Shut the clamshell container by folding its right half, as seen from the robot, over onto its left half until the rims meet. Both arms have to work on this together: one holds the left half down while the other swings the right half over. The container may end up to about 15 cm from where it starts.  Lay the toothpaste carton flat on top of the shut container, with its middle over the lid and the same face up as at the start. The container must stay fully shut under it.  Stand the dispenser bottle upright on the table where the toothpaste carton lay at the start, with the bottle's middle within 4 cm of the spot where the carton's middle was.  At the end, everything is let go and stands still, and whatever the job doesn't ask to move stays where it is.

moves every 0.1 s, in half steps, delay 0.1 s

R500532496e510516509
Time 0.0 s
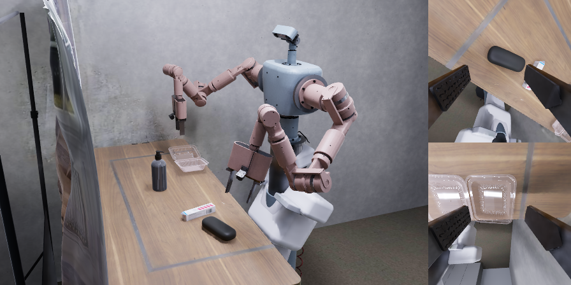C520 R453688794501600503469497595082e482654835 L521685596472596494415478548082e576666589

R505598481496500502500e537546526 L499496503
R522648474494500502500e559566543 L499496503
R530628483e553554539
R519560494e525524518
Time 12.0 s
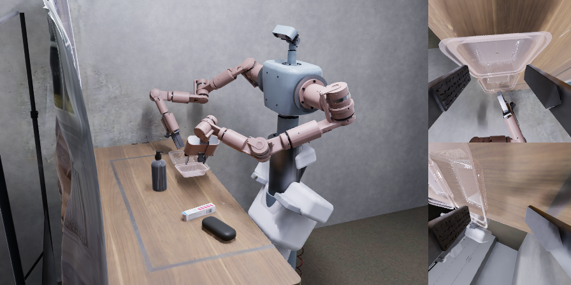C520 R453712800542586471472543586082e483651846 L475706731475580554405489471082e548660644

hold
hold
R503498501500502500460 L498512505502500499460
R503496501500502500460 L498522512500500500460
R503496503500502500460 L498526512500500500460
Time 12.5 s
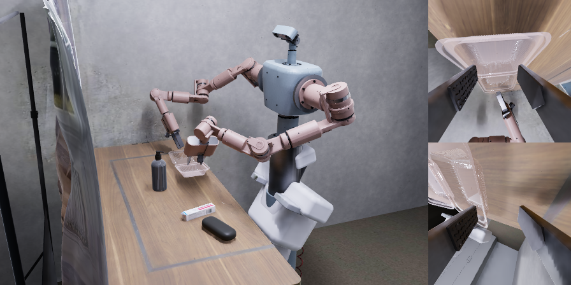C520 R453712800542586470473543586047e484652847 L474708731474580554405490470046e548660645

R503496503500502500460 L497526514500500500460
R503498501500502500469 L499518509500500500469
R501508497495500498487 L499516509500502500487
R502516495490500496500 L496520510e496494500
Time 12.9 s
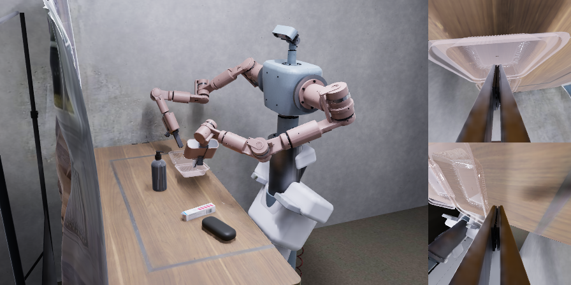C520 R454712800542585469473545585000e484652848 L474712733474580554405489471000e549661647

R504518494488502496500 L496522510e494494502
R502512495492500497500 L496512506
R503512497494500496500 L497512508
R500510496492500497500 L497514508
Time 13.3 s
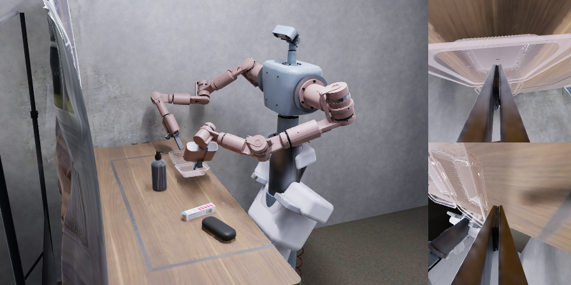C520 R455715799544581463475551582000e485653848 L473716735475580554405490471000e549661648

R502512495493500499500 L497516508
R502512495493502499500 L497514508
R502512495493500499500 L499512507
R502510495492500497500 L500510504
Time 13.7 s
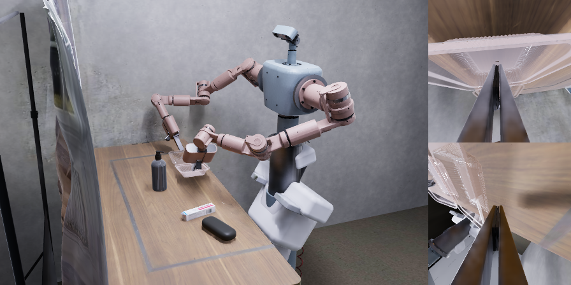C520 R455718798545579458476556579000e485654847 L472719737474580554405489471000e549661650

R501508493494500496500 L501510502
R501508493495502498500 L501510502
R501506493 L500508500
R502506495496500500500 L500508500
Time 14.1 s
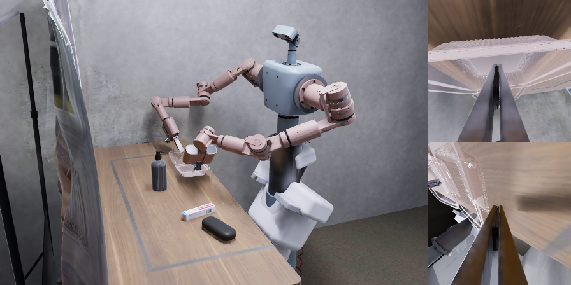C520 R455719797546577455477559577000e485655846 L472721737475580554405489471000e549661651

R502506495 L500508500
R502506495497500497500 L501506502
R501504493 L500504500
R502504495 L500504500
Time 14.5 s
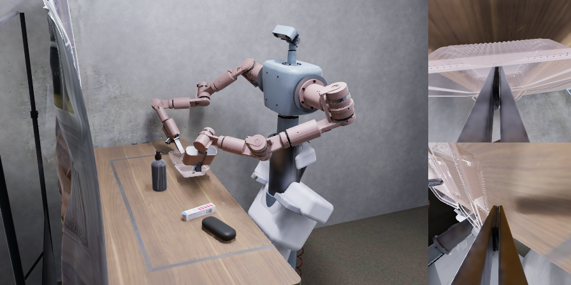C520 R456720796547574453478562575000e485655846 L472722737475580554405489471000e550661651

R500500496498500501500 L502506499
R502500495 L502506499
R502502495497500499500 L500506500
R502504495 L500506500
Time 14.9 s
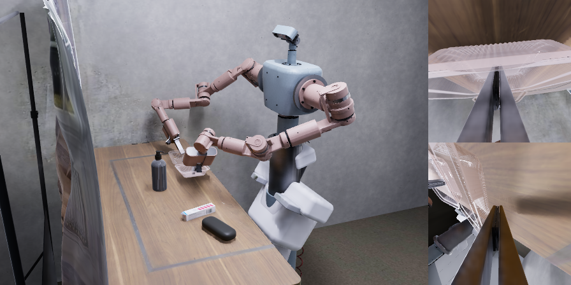C520 R456720795547574452477563575000e485656845 L472723737475580554405489471000e550662651

R500502496 L500504500
R500502496 L500504500
R500502496497500499500 L500506500
R502502495 L501506502
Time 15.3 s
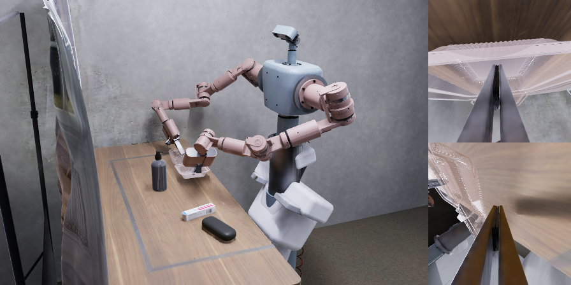C520 R456721794548573452478563574000e485656845 L472724737475580554405489471000e550662651

R502502495 L501504502
R500500496 L500504500
hold
hold
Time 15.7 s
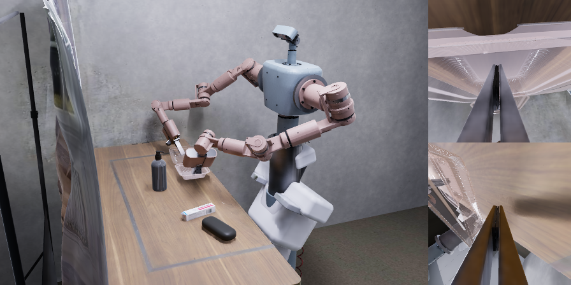C520 R456721794548573451478564574000e485656844 L472724737475580554405489471000e550662651

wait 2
L500502500
L500504500
L500504500
L500506500
L500500500
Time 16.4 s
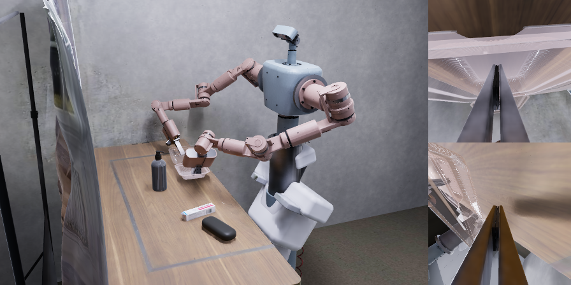C520 R456721794548573451478564574000e485656844 L472724737474580555405489471000e550662652

L500500500
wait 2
R504504488493500499500
R508506477490500497500
R510506472490500496500
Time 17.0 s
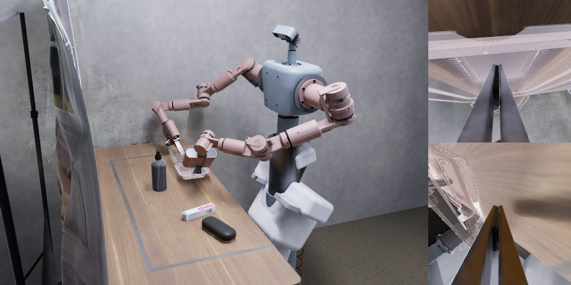C520 R457721791548571449478566572000e485656843 L472725737474580555405489471000e550662652

R510506472490500496500
R508506471490502496500
R508506471488500498500
R508504477493500499500
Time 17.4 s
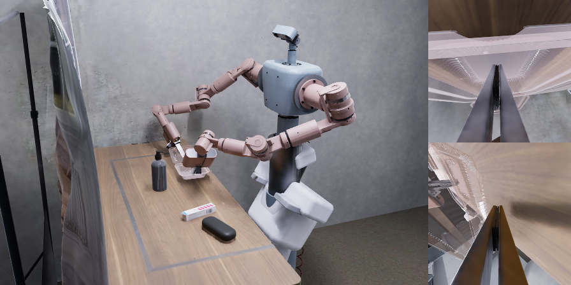C520 R458722786550566443480572566000e486658841 L472725737474580555405489471000e550662652

R504490488
R501476497497500499500
R499472498
R501474497
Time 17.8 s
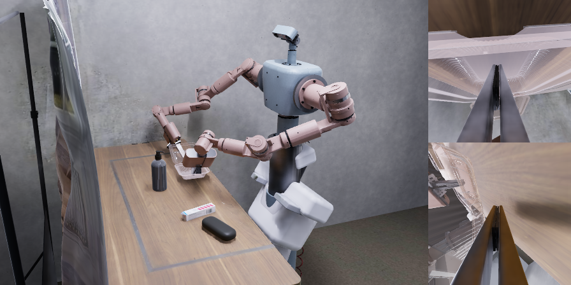C520 R459718783550564442481574565000e486659841 L472724737474580555405489471000e550662652

R501472497
R502472499
R500482500
R501484497
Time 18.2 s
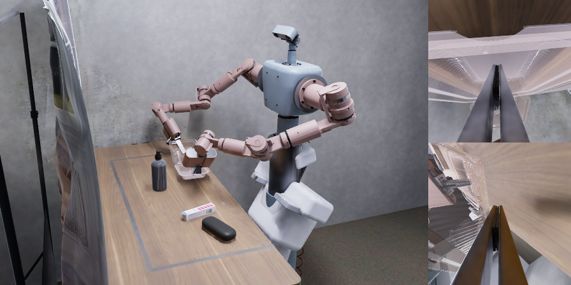C520 R459714783550564442480574564000e486659842 L472724737474580555405489471000e550662652

R501476493
R501472493
R502478495
R503480492
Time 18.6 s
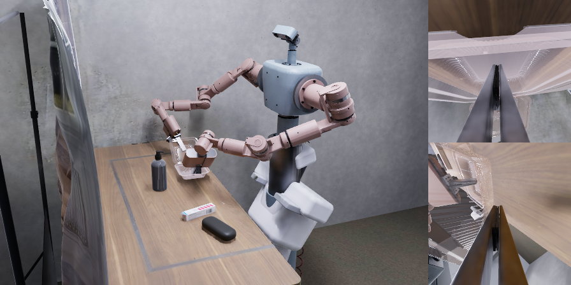C520 R459709781550564442481574564000e486659842 L472724737474580555405489471000e550662652

R504478490
R504474488501500502500
R503480490
R502482488502500504500
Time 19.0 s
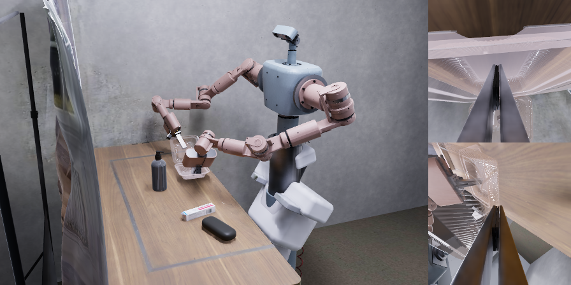C520 R460704779549565442480573565000e487659842 L472724737474580555405489471000e550662652

R505480485502502504500
R506478482502502506500
R504486490
R504486488502502504500
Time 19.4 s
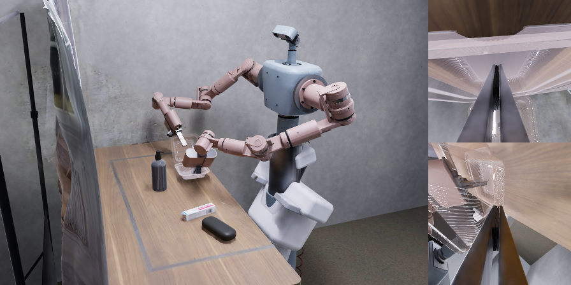C520 R461701776547567442479572566000e487660843 L472724737474580555405489471000e550662652

R506484482502504506500
R507482480502502506500
R505488485
R505488485502502504500
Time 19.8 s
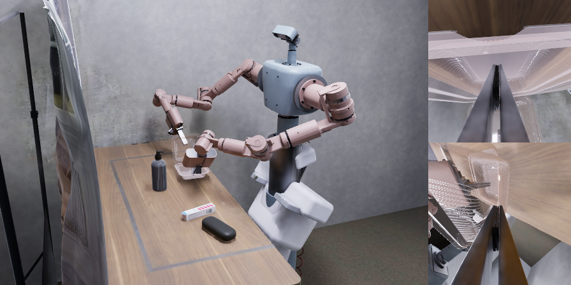C520 R462698774544569443479570569000e488661843 L472724737474580555405489471000e550662652

R506486478502502506500
R505486476503502507500
R504490483
R506492482502500504500
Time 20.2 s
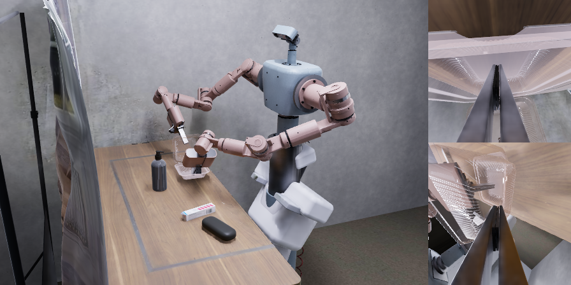C520 R463695769541572443478568570000e488662841 L472724737474580555405489471000e550662652

R508492477504502505500
R509490475504502505500
R506494482
R505496481502502504500
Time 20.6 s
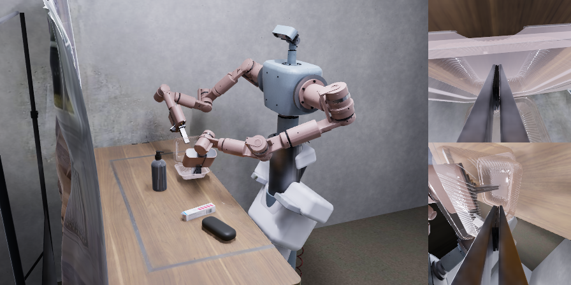C520 R465693765538574444477566572000e489663839 L472724737474580555405489471000e550662652

R505496476502504506500
R508496473503502507500
R505498481
R505498481502500504500
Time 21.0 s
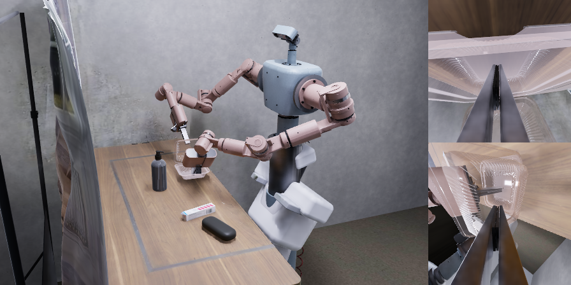C520 R466692760535576445476564573000e489664837 L472724737474580555405489471000e550662652

R507498475503502503500
R510500472504502505500
R505500481
R505500481502502504500 L501500497
